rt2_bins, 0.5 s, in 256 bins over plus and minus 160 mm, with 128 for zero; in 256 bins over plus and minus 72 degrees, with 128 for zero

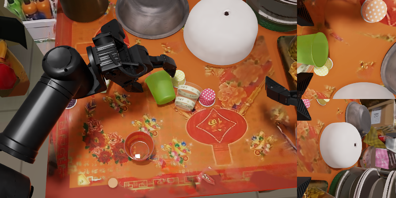R 482 -344 149, 78 22 -58, 27 -96 0, 108. L 531 -35 52, 9 -43 -90, 18 -88 44, 94. Camera 152 23 782, 41 -4 -91, -9 -100 0

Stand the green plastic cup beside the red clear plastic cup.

0 128 128 128 128 128 128 0 130 122 113 128 128 127 64
